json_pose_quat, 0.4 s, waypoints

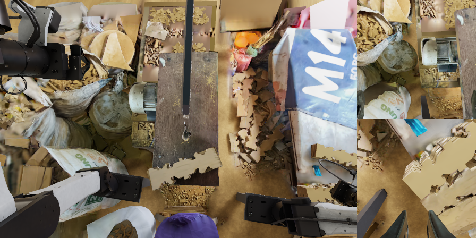R 84 -526 244, 12 -3 -99, -44 -90 -3, 20. L 270 322 708, 46 3 -89, 4 -100 -1, 98. Camera 58 -2 1123, 26 11 -96, 14 -99 -7
{"right": {"position": [0.084, -0.526, 0.244], "rotation": [0.000, 0.973, -0.224, 0.060], "gripper": 0.020}, "left": {"position": [0.270, 0.322, 0.708], "rotation": [0.009, -0.972, -0.021, -0.235], "gripper": 0.098}}

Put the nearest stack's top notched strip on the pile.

{"right": {"position": [0.056, -0.585, 0.214], "rotation": [0.013, 0.932, -0.359, 0.049]}}
